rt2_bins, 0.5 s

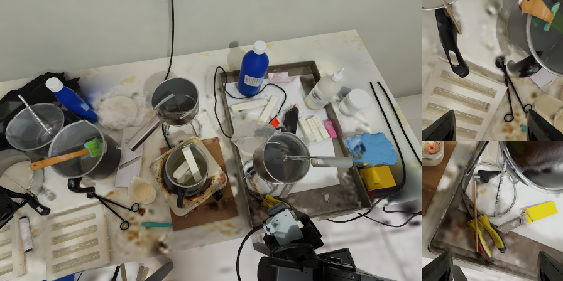R 166 -184 191, 66 -10 -74, 28 -88 38, 66. L 314 437 237, 32 -8 -94, 51 -82 24, 57. Camera 180 4 794, 35 -8 -93, -20 -98 1

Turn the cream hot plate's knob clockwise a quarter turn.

0 131 165 95 112 112 145 111 137 147 113 113 139 156 142
